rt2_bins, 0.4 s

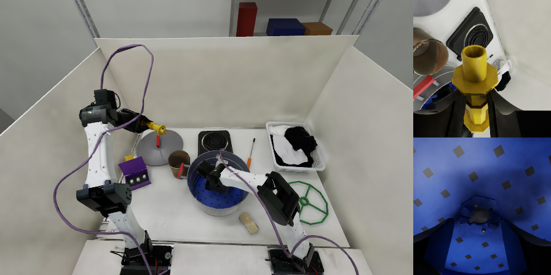R 299 9 25, 40 -9 -91, -20 -98 1, 64. L 444 321 361, 67 -24 -70, 63 -33 71, 24. Camera -75 35 873, 65 4 -76, 3 -100 -2

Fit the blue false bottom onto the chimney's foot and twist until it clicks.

0 129 126 127 128 127 129 93 128 128 128 128 128 128 255
